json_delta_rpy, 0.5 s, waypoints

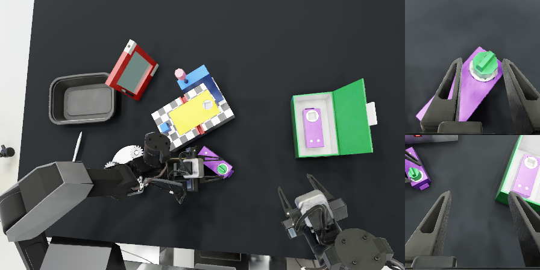R 261 -258 176, 74 35 -58, 43 -90 0, 55. L 290 -83 42, 5 -86 -50, -100 -6 1, 37. Camera 299 -196 730, 11 22 -97, 2 -97 -22

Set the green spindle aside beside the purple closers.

{"right": {"position": {"x": 0.1, "y": 0.0, "z": 0.0}, "rotation": {"roll": 0.1, "pitch": -0.4, "yaw": 0.0}, "grip": 0.60}, "left": {"position": {"x": -3.3, "y": -2.7, "z": -0.4}, "rotation": {"roll": -0.1, "pitch": -0.1, "yaw": 4.6}}}
